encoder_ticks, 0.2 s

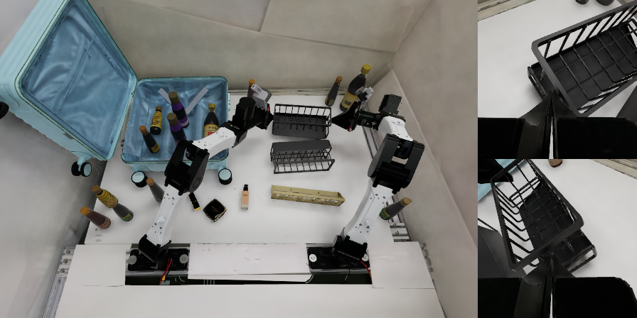R joints -24 128 99 -25 -76 -34, 505 -351 128, 51 83 -20, 77 -55 -32, 0. L joints -34 139 108 15 14 -10, 538 -108 107, 64 -71 -28, -67 -70 24, 0. Camera -151 26 953, 50 0 -87, -1 -100 -1
1780,3505,3174,1763,1183,1659,0,1657,3628,3272,2220,2203,1931,0

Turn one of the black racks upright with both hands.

1814,3556,3174,1796,1188,1642,0,1631,3649,3246,2304,2309,1926,0
